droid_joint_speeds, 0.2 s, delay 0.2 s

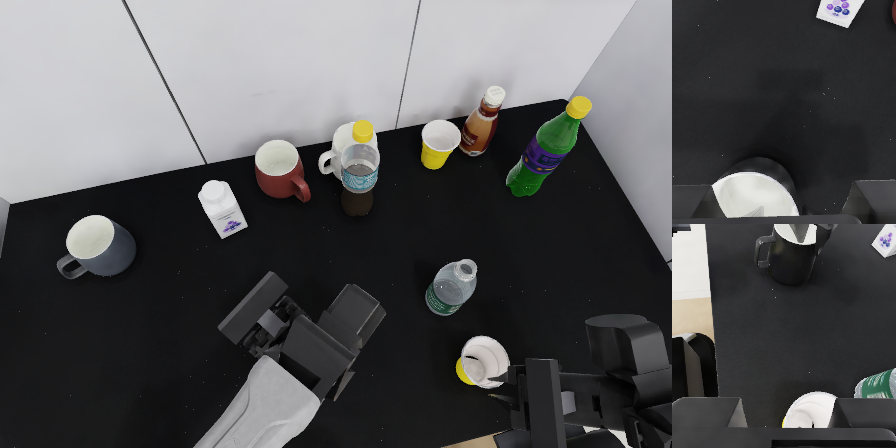R joints -5 36 33 -64 -43 -72, 137 -231 96, 34 66 -67, 94 -31 17, 20. L joints -54 111 90 -65 -32 -86, 268 27 79, 47 26 -84, 55 -84 4, 34. Camera 152 1 749, 41 -12 -90, -28 -96 0

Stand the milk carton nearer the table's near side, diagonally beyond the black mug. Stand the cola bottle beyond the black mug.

[-0.06, 0.04, 0.11, -0.13, -0.02, -0.07, 0.74, -0.02, 0.00, 0.04, -0.05, -0.01, -0.02, 0.54]
